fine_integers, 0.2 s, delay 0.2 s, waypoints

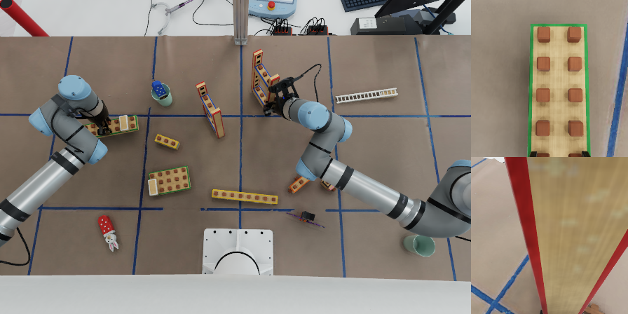R 608 -128 118, 53 29 -80, 48 -88 1, 31. L 525 526 73, -3 13 -99, 98 19 0, 46. Camera 143 -10 1103, 24 2 -97, 1 -100 -2
60791,-12761,11790,-27523,-7032,-9296,3127,52507,52640,7266,-19291,-23454,-1250,4569

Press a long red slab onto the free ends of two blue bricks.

60859,-12487,11341,-27435,-6963,-9358,125,52545,52658,7275,-19253,-23385,-1350,557
